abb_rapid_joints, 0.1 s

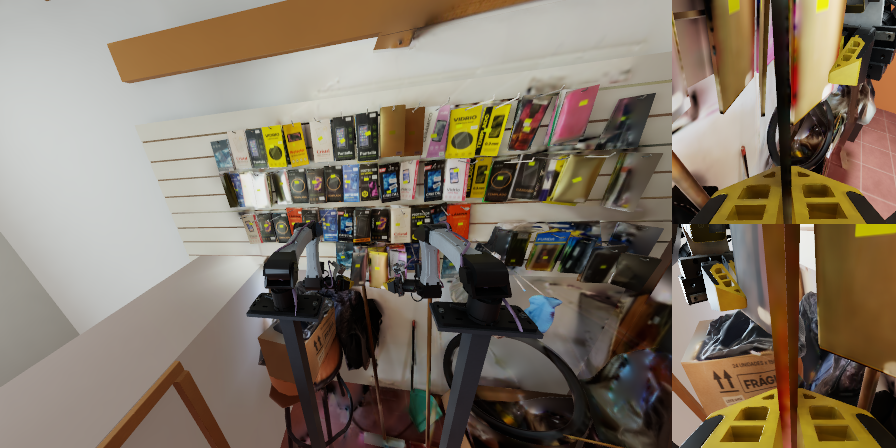R joints 7 183 77 80 -64 -13, 384 -54 61, 28 94 -19, 93 -31 -18, 5. L joints 2 180 73 71 70 24, 381 109 63, 31 -93 -20, -92 -35 18, 2. Camera -411 1 694, 91 18 -37, 16 -98 -8
T_ROB_R: MoveAbsJ [6.9,183.3,77.3,80.4,-64.4,-13.0], vmax, fine, tool0;
T_ROB_R: g_MoveTo 4.7;
T_ROB_L: MoveAbsJ [2.5,180.0,73.2,70.7,69.9,24.2], vmax, fine, tool0;
T_ROB_L: g_MoveTo 2.0;

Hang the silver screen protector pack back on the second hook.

T_ROB_R: MoveAbsJ [7.2,183.4,79.4,77.2,-62.5,-12.4], vmax, fine, tool0;
T_ROB_R: g_MoveTo 0.0;
T_ROB_L: MoveAbsJ [2.4,180.7,75.6,68.0,70.0,23.6], vmax, fine, tool0;
T_ROB_L: g_MoveTo 0.0;
